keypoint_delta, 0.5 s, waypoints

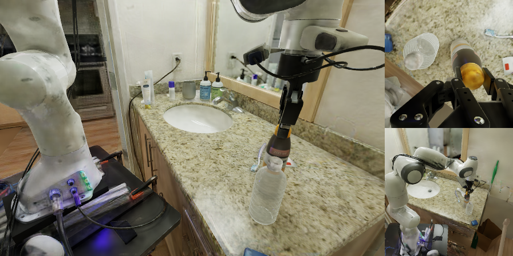R 209 193 387, 0 100 1, 37 -1 93, 34. Camera 382, 1 45 90, 100 -1 0

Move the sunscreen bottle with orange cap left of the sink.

R498468499513500531489501468
